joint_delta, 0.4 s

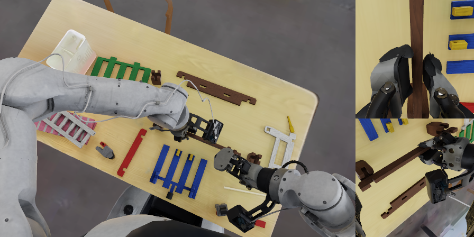R joints 26 -26 -31 -130 -105 -35 -21, 281 -69 243, -1 65 -76, 17 75 64, 120. L joints 5 -55 16 -99 24 -21 -51, 355 72 85, -2 -26 -97, -100 0 2, 11. Camera 204 42 920, 22 9 -97, 39 -92 0

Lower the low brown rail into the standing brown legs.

R500500500500500500500501 L505496503507505500504489
